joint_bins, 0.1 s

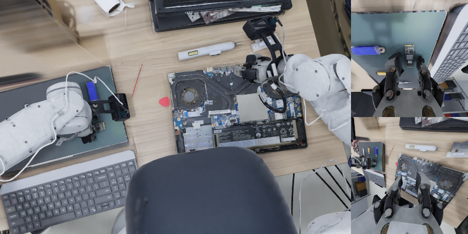R joints -72 -36 76 -118 -13 23 67, 409 -205 192, 40 47 -79, 21 -88 -42, 35. L joints 6 -48 21 -95 28 -26 -57, 359 206 46, -4 -1 -100, -100 -5 4, 35. Camera 158 8 1216, 16 -3 -99, -19 -98 0

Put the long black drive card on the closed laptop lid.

128 128 128 128 128 128 128 75 124 132 127 122 123 127 123 77
